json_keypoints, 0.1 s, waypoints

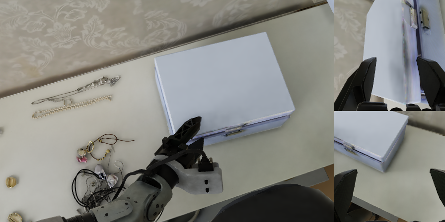R 173 -271 203, 74 36 -57, 40 -91 -5, 82. L 259 -29 102, 53 -75 -39, -55 5 -84, 47. Camera 108 81 769, 30 -10 -95, -32 -95 0
{"right": {"points": [84.3, -313.8, 271.2, 152.9, -224.2, 205.8, 193.7, -317.4, 200.4]}, "left": {"points": [195.5, 61.1, 148.8, 240.9, -27.4, 73.9, 277.3, -30.9, 129.7]}}

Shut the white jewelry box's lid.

{"right": {"points": [84.3, -313.8, 271.3, 152.8, -224.3, 205.8, 193.6, -317.5, 200.4]}, "left": {"points": [189.3, 73.8, 148.8, 234.4, -14.8, 73.6, 271.1, -18.3, 130.0]}}
